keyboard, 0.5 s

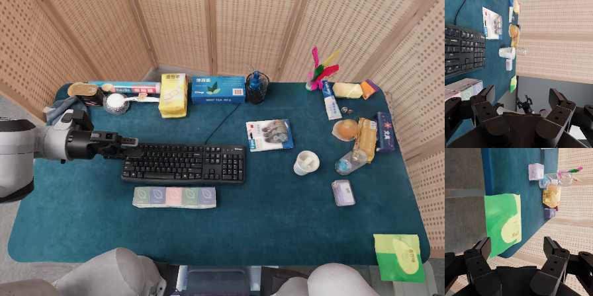R 546 751 -141, 4 49 87, 3 -87 49, 70. L -238 602 247, 98 21 0, 21 -98 0, 74. Camera 856, -1 92 38, 100 1 0

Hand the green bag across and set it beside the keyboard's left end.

R> a3 f46 w1 i18 l1
